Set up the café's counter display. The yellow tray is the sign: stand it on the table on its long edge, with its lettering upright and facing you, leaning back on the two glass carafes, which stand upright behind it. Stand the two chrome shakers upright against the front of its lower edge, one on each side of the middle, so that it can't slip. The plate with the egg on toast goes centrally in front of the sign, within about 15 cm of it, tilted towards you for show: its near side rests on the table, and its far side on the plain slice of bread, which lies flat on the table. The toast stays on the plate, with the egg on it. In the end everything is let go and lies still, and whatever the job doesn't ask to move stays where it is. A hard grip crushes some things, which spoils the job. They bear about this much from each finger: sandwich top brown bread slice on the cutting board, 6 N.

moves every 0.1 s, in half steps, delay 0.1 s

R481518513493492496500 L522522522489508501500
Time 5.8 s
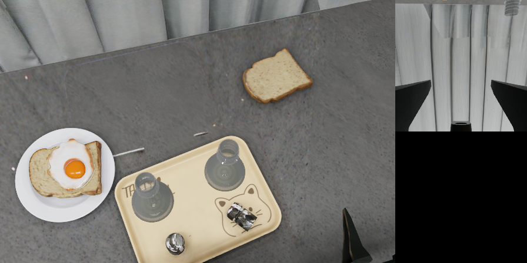C566 R556642292474511596404500474084 L438634257471508595405505471084

R462534525484484490500 L545544542481516500500
R434552539475472485500 L569564565472524501500
R416556548473466485500 L579570579469526504500
R408554555473462485500 L585570587469528504500
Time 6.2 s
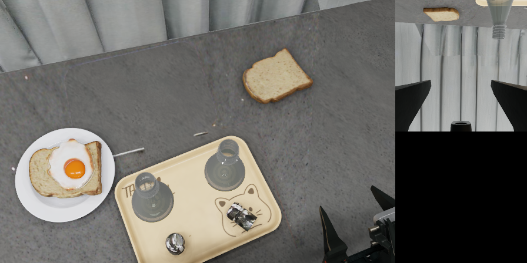C566 R547655297463533587408502460084 L450649268486530594401501485084

R406552559475460485500 L586564590472530503500
R406558559472460484500 L588568589470530501500
R408564555470460484500 L591576587468532500500
R423568546474468483500 L574582580468530500500
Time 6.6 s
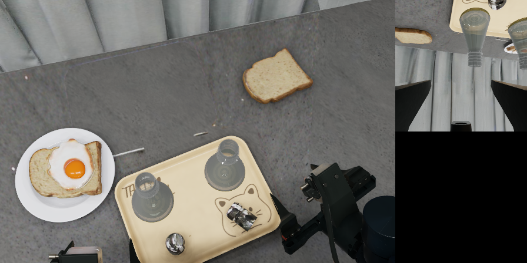C566 R532665307450551570419501441084 L464661283500548588400499501084

R439572538480474485500 L556584573470526501500
R459558526485482489500 L533570551478518503500
R470542520490488492500 L518558534482514502500
R482522509495494496500 L506532515491508503500
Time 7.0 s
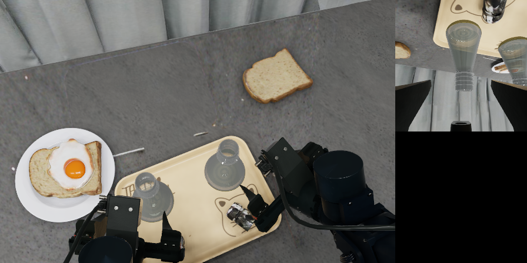C566 R522677314446564555428500430084 L473674297511562578401500514084

R491512501 L503518503495504503500
R496504499 L503510497
R496504499 L501508496
R496504499 L504508495
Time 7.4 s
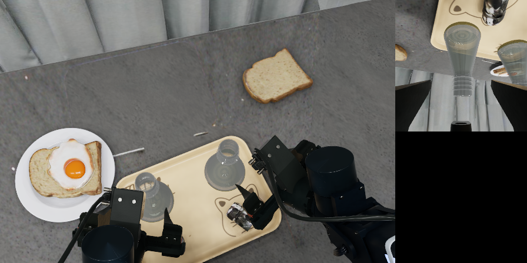C566 R521678314446565554429500429084 L473676298512563576401500516084

R496504499 L504508495
L501508496
hold
hold
hold
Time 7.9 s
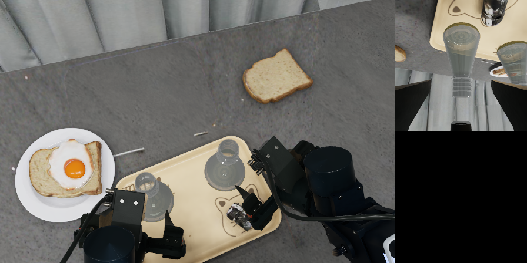C566 R521679314446565553430500429084 L473677298512564576401499517084

hold
R488506511 L500514519
R474512521500498500500 L500528538500498500500
R466516531 L502530549501498498491
R465518535 L506522553503498499491
R468516533502500501489 L507516549503498499485
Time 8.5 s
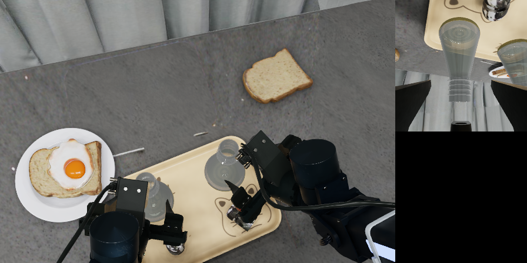C566 R516681318445565552431500428084 L474682305512564576401499516078

R471514530500500500489 L506514544501500498490
R476512528500502500486 L504508525498500499460
R480512523500502500492 L502506507498500499460
R490510511500502500460 L501506498498500499460
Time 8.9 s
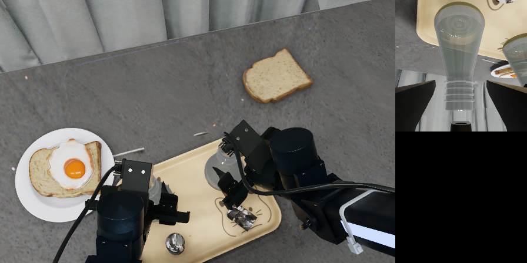C566 R510684324444565552431500427069 L475684312512563576401499516049

R498502506500502500460 L499504497498498499460
R501500503500502500460 L499504497498498499460
R501500503500502500460 L499504497498500499460
R501500503500502500460 L501504498
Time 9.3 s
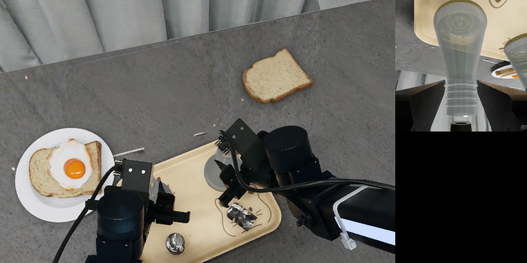C566 R509685325445565552431500427043 L475684312512563576401499516043

R501500503500502500460 L501504498
L498490499
L497474501
R501486503 L499466504
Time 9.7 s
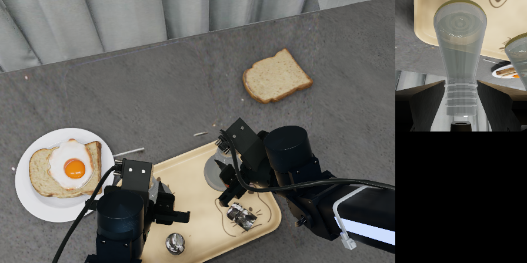C566 R509685325445565552431499428043 L474684311512565575401499516043

R501472504 L501456511
R498462506 L500464513507500498490
R495458509 L501476511
R498474506 L501484509
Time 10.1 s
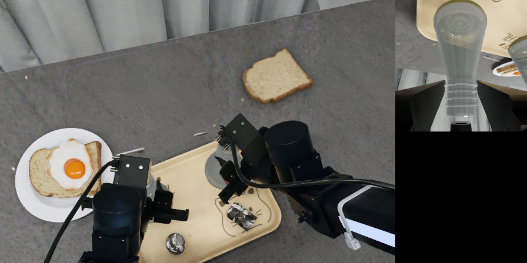C566 R509680325446566552430500428043 L474680311512566574401499516043

R499488502 L503484509
R500494500 L503484509
R499492502 L503484509
R499492502 L503484509
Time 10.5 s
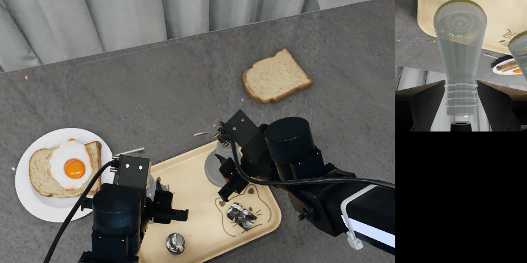C566 R509679325446566552430499428043 L474680311512566574401499516043

R499492502 L502488507
R499494502 L501494504
R497496501
hold
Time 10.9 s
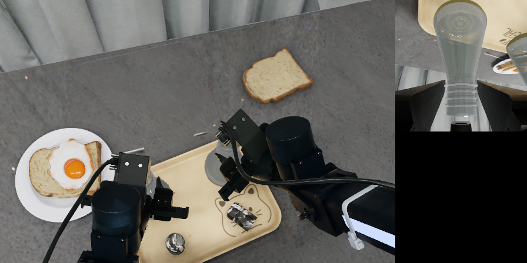C566 R509679326446566552430500428043 L474678312512564576401500516043

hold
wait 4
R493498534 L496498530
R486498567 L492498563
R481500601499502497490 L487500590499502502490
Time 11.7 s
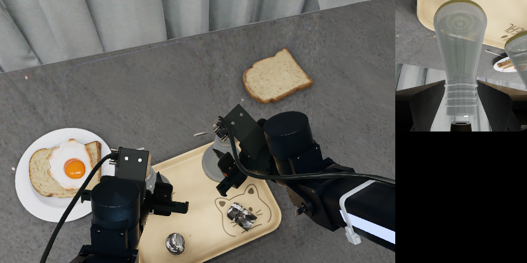C566 R507677332444564553431499428043 L474677319512562577401500516043

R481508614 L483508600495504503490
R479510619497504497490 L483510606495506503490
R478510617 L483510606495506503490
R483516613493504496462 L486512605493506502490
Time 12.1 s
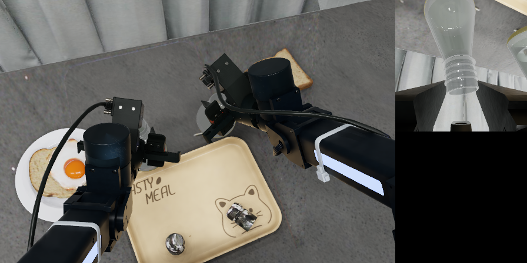C566 R502675354445562556430501429029 L471676338513562577401500517043

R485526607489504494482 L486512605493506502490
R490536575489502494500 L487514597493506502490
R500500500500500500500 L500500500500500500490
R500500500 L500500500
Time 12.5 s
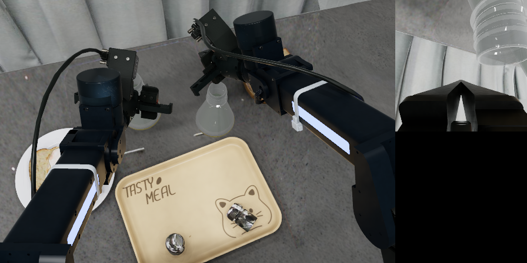C566 R498675372446562557428501430000 L467675357514562577402499519043

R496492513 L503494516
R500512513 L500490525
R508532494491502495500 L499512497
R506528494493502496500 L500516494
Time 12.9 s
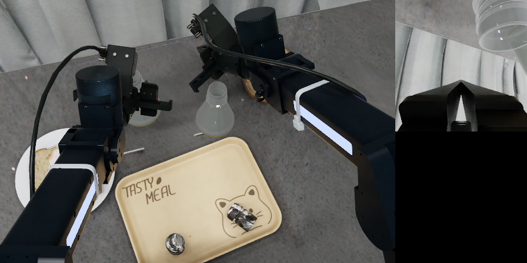C566 R497671374444559558429502430000 L468673358514561578402499518043

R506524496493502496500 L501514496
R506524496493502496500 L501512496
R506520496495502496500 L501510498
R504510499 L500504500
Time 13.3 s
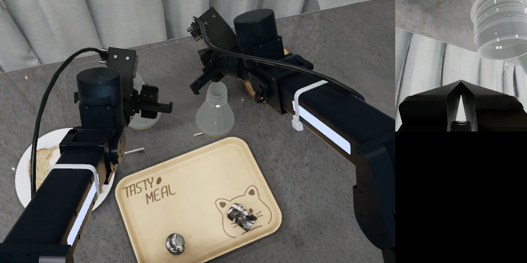C566 R498673373445561557429502430000 L468674358514562577402500518043

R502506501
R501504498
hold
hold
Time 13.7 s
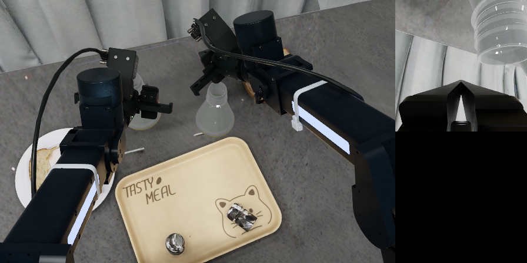C566 R498674373446562557429502430000 L468675358514562577402500518043

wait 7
R500494500500500500515 L499506515497504501490
R500488500500500500515 L496514530496506501490
R504486495500500500526 L493520534495506503490
R506484489500500500517 L492522529495504503490
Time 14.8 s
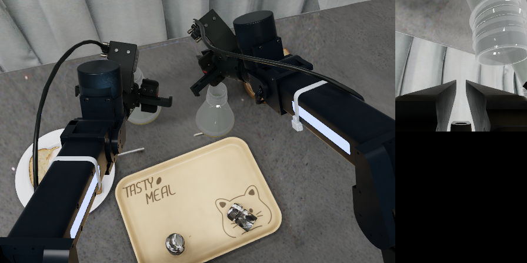C566 R498674372446562557429502430016 L467676362515562577402499520043

R513490473498498499525 L496522524
R518496460498496499517 L497520520
R522496453497496501525 L497524514
R522492454497496501518 L497528508
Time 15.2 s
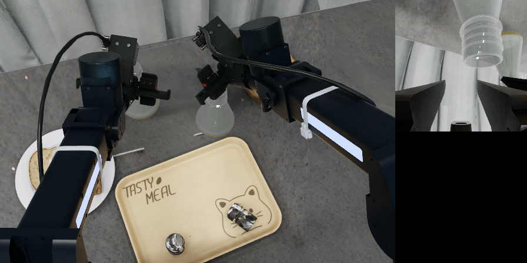C566 R502673365446565554429500429050 L466680367515564576402499520043

R518496460499496502523 L499528504
R517502463500496500515 L499524504
R510518478500496500505 L499510504
R503528492
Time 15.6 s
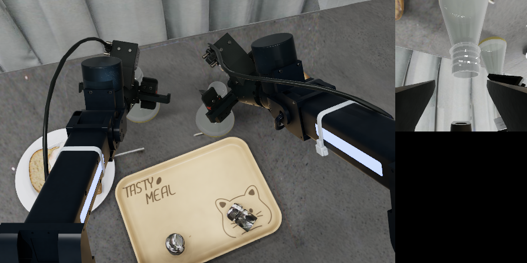C566 R505674358446566552430499429072 L466685368515565575402499520043

R499538502
R499550502
R499546502501498503495
R499540502503498503495
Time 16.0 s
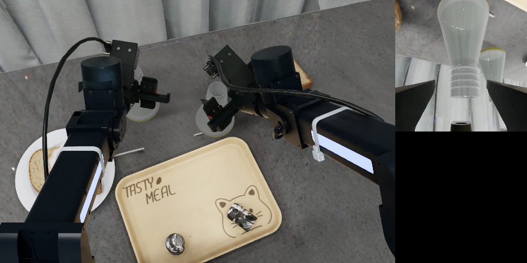C566 R505682357446566552430500428071 L466685368515564575402499521043

R497522503503498503460
R497508503501498503460
R497498503501498503460
R499498504502500501460
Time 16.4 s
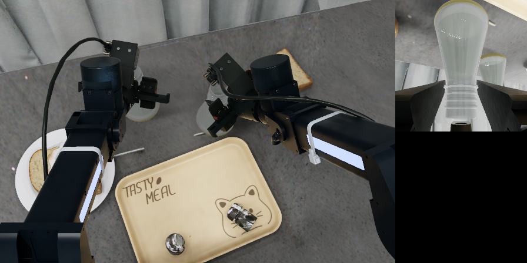C566 R505686357445566552431500428043 L466685368515564575402499521043

R499498504501500503460
R499498504501500503460
R498484506
R498470506
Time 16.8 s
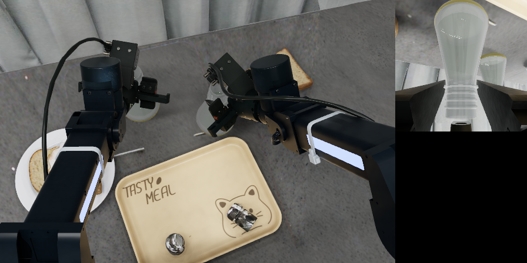C566 R505686357445565552431499428043 L466685368515564575402499521043

R497460508
R495452509
R495462509
R496476505
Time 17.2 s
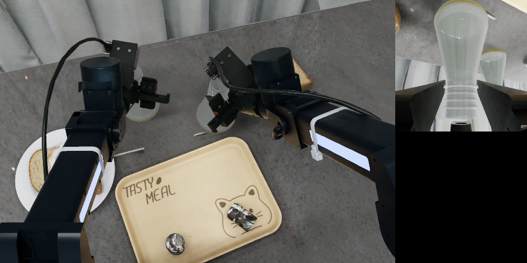C566 R505682358445566552431499428043 L466685368515564575402499521043

R497486503
R497484503
R497484503
R496484505
